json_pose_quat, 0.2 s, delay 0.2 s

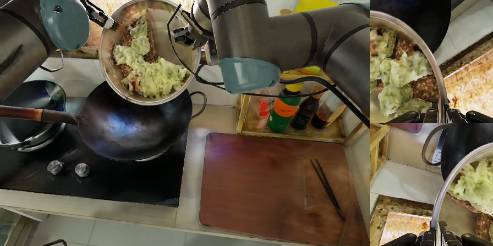R 576 52 409, 55 25 -79, -33 94 7, 7. L 611 280 437, 53 -30 -79, 61 79 10, 9. Camera 86 -6 762, 56 12 -82, 14 -99 -6
{"right": {"position": [0.576, 0.052, 0.409], "rotation": [0.309, -0.151, 0.935, 0.086], "gripper": 0.007}, "left": {"position": [0.611, 0.280, 0.437], "rotation": [0.316, 0.321, 0.891, -0.056], "gripper": 0.009}}

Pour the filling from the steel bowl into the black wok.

{"right": {"position": [0.597, 0.082, 0.412], "rotation": [0.366, -0.165, 0.912, 0.077], "gripper": 0.000}, "left": {"position": [0.624, 0.309, 0.441], "rotation": [0.371, 0.316, 0.873, -0.035], "gripper": 0.000}}
